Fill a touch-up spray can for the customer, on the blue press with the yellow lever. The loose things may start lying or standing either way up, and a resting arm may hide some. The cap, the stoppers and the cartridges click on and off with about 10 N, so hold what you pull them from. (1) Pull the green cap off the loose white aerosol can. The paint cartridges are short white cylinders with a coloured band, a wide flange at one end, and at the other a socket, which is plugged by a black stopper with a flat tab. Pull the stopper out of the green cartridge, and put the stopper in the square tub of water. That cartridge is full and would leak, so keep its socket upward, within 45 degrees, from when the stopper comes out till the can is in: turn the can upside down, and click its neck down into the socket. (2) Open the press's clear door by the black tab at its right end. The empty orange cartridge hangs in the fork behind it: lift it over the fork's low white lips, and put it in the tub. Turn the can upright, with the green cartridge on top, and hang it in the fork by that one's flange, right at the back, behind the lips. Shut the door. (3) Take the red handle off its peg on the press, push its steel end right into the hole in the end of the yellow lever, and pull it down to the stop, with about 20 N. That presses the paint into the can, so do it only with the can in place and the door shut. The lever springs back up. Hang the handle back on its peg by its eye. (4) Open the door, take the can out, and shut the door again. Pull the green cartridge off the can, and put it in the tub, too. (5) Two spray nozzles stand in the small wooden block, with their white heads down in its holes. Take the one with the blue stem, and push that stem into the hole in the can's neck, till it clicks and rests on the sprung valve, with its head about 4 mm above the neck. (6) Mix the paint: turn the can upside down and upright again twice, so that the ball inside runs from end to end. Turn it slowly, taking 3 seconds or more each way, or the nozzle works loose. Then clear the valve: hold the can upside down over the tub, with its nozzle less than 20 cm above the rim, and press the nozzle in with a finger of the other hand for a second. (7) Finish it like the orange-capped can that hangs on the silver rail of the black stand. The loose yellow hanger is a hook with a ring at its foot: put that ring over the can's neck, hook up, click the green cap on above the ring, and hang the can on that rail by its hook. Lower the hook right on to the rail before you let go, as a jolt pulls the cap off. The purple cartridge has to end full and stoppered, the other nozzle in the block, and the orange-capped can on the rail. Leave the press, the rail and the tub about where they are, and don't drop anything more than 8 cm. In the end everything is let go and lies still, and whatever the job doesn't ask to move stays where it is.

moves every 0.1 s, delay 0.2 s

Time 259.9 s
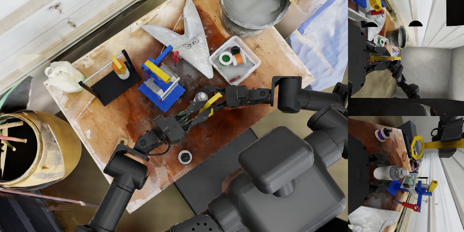C584 R524774299408539496497502600050e669745286 L532726289579516560561488422014e452705172

L496501512510489492490
L496505511510488493490
L496510508510488495490
L496515505510487495490
L498512502505493497490
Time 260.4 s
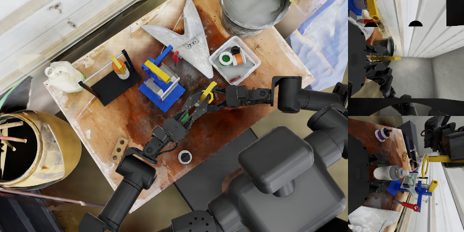C584 R524774299408539496497502600050e669745286 L529723296564490576576496435014e452712176

L500513499502497499490
L498509499504495500490
L499511499502495499490
L499510499502496499490
L499509499502496500490
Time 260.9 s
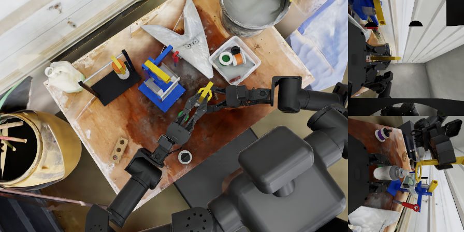C584 R524774299408539496497502600050e669745286 L528728297553480582584499445014e453719180

L499510499502496500490
L499508499502497500490
L500507500
L500503500
hold
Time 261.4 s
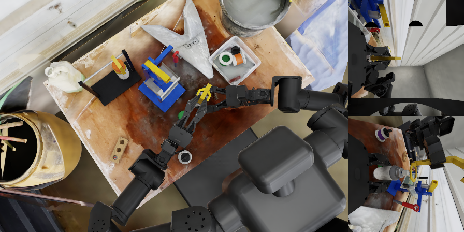C584 R524774299408539496497502600050e669745286 L528731296548476584587501451014e454723181

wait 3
L499510500
L499517500501500500490
L499515501
L499510501
L500509500
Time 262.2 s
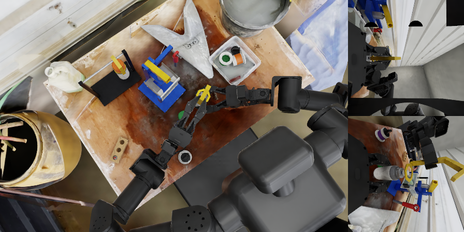C584 R524774299408539496497502600050e669745286 L527735296548475584587501451014e455725182

L500508500
L500505500
L500505500
L500507500
L500508500
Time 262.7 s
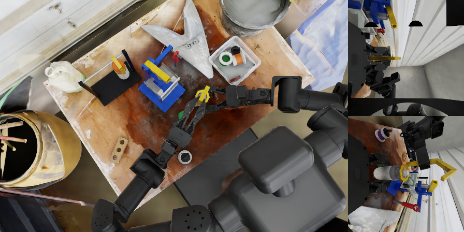C584 R524774299408539496497502600050e669745286 L527738296548475584587501451014e455727183

L500508500
L500505501
L500506501
L500507500
L500505500
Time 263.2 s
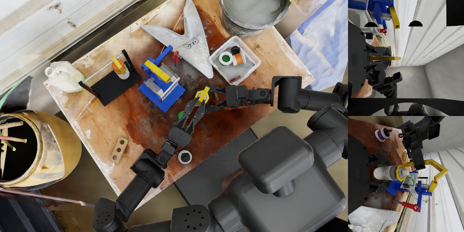C584 R524774299408539496497502600050e669745286 L527741296548475584587501451014e456728184

L500502500
hold
hold
hold
L500501500500500500519
L500500500500500500519
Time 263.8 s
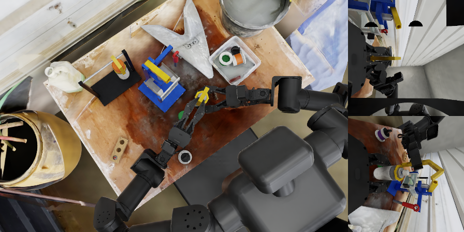C584 R524774299408539496497502600050e669745286 L527743296548475584587501451014e456729185

L500500500500500500515
L500500500500500500506
hold
hold
hold
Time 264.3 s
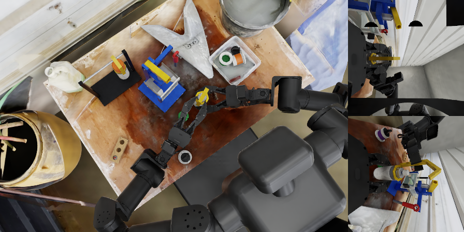C584 R524774299408539496497502600050e669745286 L527743296548475584587501451030e456729185

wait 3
L498500495
L495500490
L489501481
L486500474
L482502472498500500500
